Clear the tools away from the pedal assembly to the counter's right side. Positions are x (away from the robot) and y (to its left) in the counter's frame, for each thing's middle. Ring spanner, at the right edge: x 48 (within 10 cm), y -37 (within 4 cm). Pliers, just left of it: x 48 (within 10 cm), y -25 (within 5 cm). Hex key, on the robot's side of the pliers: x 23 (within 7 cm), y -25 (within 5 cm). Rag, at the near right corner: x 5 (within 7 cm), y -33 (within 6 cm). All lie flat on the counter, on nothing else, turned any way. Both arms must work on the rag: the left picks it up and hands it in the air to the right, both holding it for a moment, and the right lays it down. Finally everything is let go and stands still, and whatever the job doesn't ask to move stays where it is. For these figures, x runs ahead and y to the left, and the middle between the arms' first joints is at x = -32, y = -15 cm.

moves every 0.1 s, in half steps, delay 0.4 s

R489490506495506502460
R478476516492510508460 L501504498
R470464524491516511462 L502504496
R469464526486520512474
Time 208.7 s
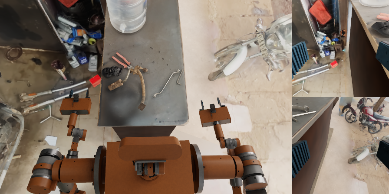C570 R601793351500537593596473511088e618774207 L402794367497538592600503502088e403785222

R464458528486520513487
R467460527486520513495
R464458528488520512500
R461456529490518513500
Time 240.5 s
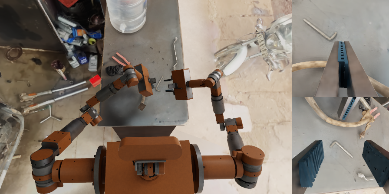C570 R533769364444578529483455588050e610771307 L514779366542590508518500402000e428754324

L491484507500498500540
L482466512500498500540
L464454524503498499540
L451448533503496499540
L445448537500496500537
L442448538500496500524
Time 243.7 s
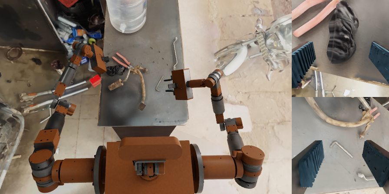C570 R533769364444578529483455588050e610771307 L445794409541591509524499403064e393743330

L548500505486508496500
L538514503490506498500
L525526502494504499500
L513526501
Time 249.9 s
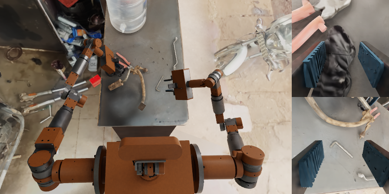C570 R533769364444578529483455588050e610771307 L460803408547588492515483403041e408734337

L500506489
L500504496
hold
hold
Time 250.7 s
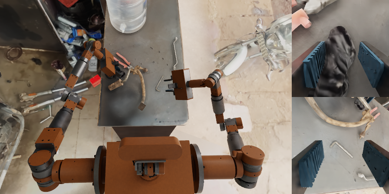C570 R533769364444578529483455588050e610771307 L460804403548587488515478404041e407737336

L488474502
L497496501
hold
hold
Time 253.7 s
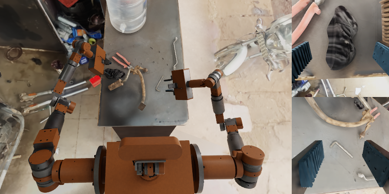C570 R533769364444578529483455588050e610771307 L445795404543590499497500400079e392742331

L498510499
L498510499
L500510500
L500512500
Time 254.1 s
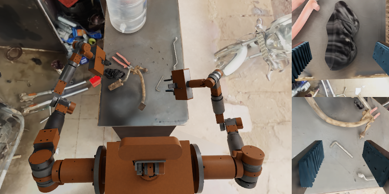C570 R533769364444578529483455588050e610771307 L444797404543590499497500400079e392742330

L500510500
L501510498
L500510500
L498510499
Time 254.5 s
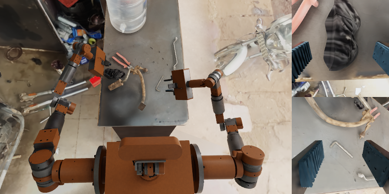C570 R533769364444578529483455588050e610771307 L444799404543590499497500400079e392743330

L501510498
L500510500
L500512500
L500512500
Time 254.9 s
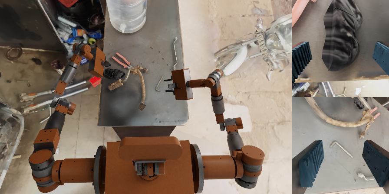C570 R533769364444578529483455588050e610771307 L443802404543590499497500400079e392743330

L500510500
L501510498
L501510498
L500510500
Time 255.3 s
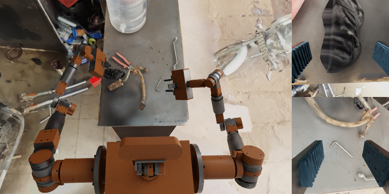C570 R533769364444578529483455588050e610771307 L443804404543590499497500400079e393744329

L500512500
L500510500
L501510498
L500508500
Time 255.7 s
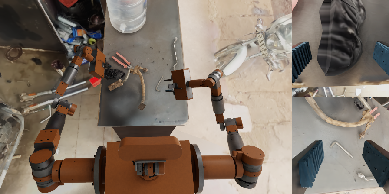C570 R533769364444578529483455588050e610771307 L443806404543590499497500400079e393744329

L500508500
L500508500
L500508500
L501510498
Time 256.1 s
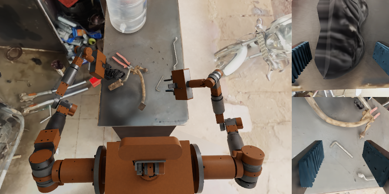C570 R533769364444578529483455588050e610771307 L443808404543590499497500400079e393745329

L501510498
L500508500
L500508500
L501508498
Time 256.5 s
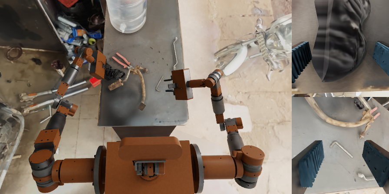C570 R533769364444578529483455588050e610771307 L443810404543590499497500400079e394745329

L500500500
L500500500
L499502497
L499498497
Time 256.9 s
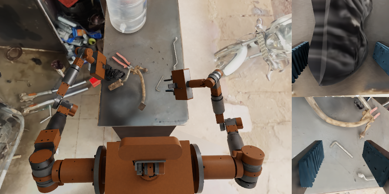C570 R533769364444578529483455588050e610771307 L443811404543590499497500400079e394745329

L498498499
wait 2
L502496501498498499460
L504494502497498501460
L501496503499500502460
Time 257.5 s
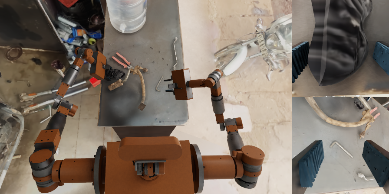C570 R533769364444578529483455588050e610771307 L443811404543590500497501400079e394746328

L502498501500500500460
L500498500500500500460
L498500499500500500465
L498502499500500500472
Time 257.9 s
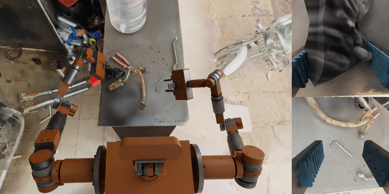C570 R533769364444578529483455588050e610771307 L444811405543590499498500400051e394745329

L500502500500500500472
L501502498500500500472
hold
hold
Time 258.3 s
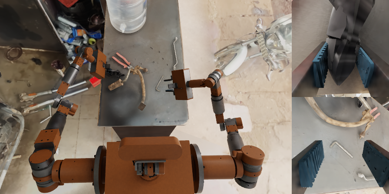C570 R533769364444578529483455588050e610771307 L444809405543590500497501400029e394745329

hold
hold
hold
hold
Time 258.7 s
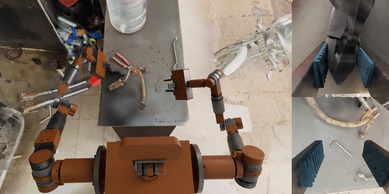C570 R533769364444578529483455588050e609770308 L444809405543590500497501400029e394745329

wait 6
R499494502493500501506 L498482499
R498486504485500500506 L498462499
R498482506478500499500 L503446499500496500490
R498482506476498500500 L504434500500494500490
R498488506485498500500 L502454501
R498488506485500500500 L507456499502492501490
R497486503476500500500 L513440495500488500490
R498488506482500501500 L508456497501492498490
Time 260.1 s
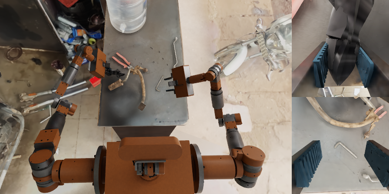C570 R533766364444581518482467593056e607767313 L445802403542591499499499400029e393744329

R498488506485500500500 L512460497500492500490
R498488504482500501500 L517454492500492500490
R498488504484498502500 L514458493502492501490
R499492502489498500500 L508476497
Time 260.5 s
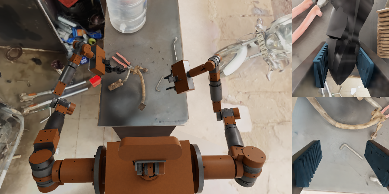C570 R533764365444583506482481596056e603762319 L447791403542591502505500400029e392743330

R497494501494500499500 L508482497500498500490
R497494501494500499500 L509478495500496500490
R499494502494500499500 L511480496
R499496502 L508484497
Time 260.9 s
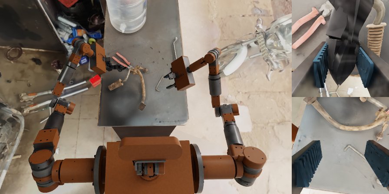C570 R533762366444583496481492598056e601758323 L449782401542591504511500401029e391743330

R499496502497500501500e485500500 L505486498501498498490
R500496500496500500500e484500502 L504490500
R497496501 L503492497
R499498502497500501500 L503490497500498500490
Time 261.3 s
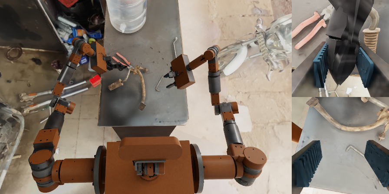C570 R532761366444583492481496598056e600756325 L450779401542591505513500401029e392742330

L505490498
R500498500498500499500 L504492500
L502496501
hold
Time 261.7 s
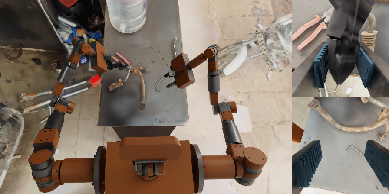C570 R532760366444582490481499598056e598756326 L451776400542591506514500401029e392742330

hold
hold
L517506492497498501490e511506500
L563524470496498505490e540520498
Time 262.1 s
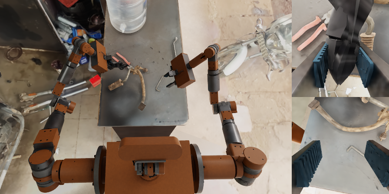C570 R532760366444582490481500598056e598755326 L451775400542591506515500401029e393742331

L620538445497500507490e574536490
L663540420498502506490e601548483
L685528404499500502490e616550474
L687510394501498498490e617544466
L671492395503498493490e607536463
L635480414504498491490e586524467
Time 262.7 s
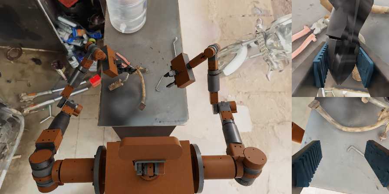C570 R532760366444582489481500598056e597755326 L469780392538592505517499401029e403747329

L580482445501500494490e555512478
L531492479e521504492
L506498496
hold
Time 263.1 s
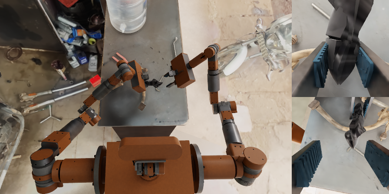C570 R532760366444582489481500598056e597755326 L507782371540591508519500402029e426755323

hold
hold
hold
R499502502497500501500e497498501
